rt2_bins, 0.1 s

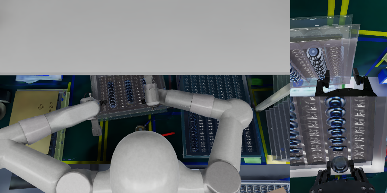R 406 -13 83, 19 3 -98, 15 -99 0, 39. L 395 255 125, 40 5 -91, -13 99 0, 52. Camera 36 4 1222, 33 0 -94, -1 -100 -1

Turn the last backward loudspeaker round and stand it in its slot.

0 129 128 133 128 125 128 168 128 128 128 128 128 128 67
